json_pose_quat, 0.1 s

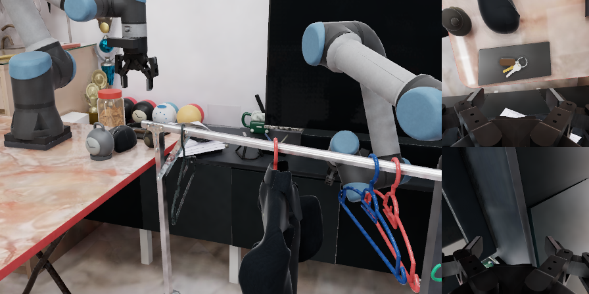R 355 -259 610, 82 12 -55, -56 25 -79, 84. L 172 349 879, 0 1 -100, 16 99 1, 82. Camera -1286 -336 1213, 91 26 -32, 27 -96 0
{"right": {"position": [0.355, -0.259, 0.610], "rotation": [0.404, -0.561, 0.679, -0.245], "gripper": 0.084}, "left": {"position": [0.172, 0.349, 0.879], "rotation": [0.001, 0.078, 0.997, 0.004], "gripper": 0.082}}

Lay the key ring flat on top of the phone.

{"right": {"gripper": 0.085}, "left": {"position": [0.181, 0.349, 0.912], "rotation": [0.002, 0.078, 0.997, 0.004], "gripper": 0.083}}
